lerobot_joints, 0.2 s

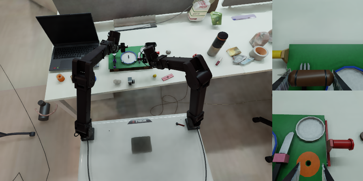R joints 29 109 70 -3 25 21, 466 -111 87, 77 -1 -64, -3 -100 -1, 33. L joints -24 128 107 -27 -16 -15, 558 114 96, 67 -3 -75, -3 -100 1, 64. Camera -198 31 886, 46 -3 -89, -10 -100 -2
{"right_j1.pos": 29.5, "right_j2.pos": 109.0, "right_j3.pos": 69.7, "right_j4.pos": -2.8, "right_j5.pos": 24.6, "right_j6.pos": 21.0, "right_grip.pos": 37, "left_j1.pos": -24.3, "left_j2.pos": 128.2, "left_j3.pos": 106.6, "left_j4.pos": -27.3, "left_j5.pos": -15.6, "left_j6.pos": -15.1, "left_grip.pos": 72}

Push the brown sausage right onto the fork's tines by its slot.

{"right_j1.pos": 29.5, "right_j2.pos": 109.0, "right_j3.pos": 69.7, "right_j4.pos": -2.8, "right_j5.pos": 24.6, "right_j6.pos": 21.0, "right_grip.pos": 37, "left_j1.pos": -23.9, "left_j2.pos": 130.0, "left_j3.pos": 108.5, "left_j4.pos": -25.5, "left_j5.pos": -16.6, "left_j6.pos": -14.9, "left_grip.pos": 26}
